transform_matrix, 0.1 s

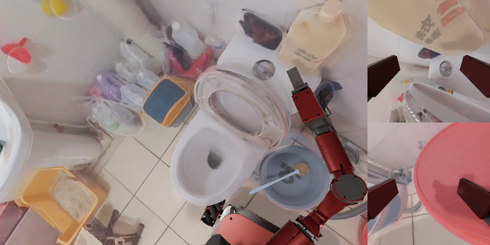R 388 -423 270, 78 0 -62, -32 -86 -40, 92. L 772 291 807, 71 62 -33, 5 -50 -86, 92. Camera 535 352 1466, -1 26 -97, 46 -86 -23
right matrix: 0.533 -0.322 0.783 0.388 -0.514 -0.858 -0.003 -0.423 0.672 -0.401 -0.623 0.270; gripper: 0.092
left matrix: 0.702 0.045 0.710 0.772 -0.598 -0.504 0.623 0.291 0.386 -0.862 -0.327 0.807; gripper: 0.092

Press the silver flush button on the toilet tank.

right matrix: 0.532 -0.321 0.783 0.388 -0.514 -0.858 -0.003 -0.423 0.673 -0.401 -0.622 0.270
left matrix: 0.706 0.049 0.707 0.770 -0.593 -0.506 0.627 0.290 0.388 -0.861 -0.328 0.809
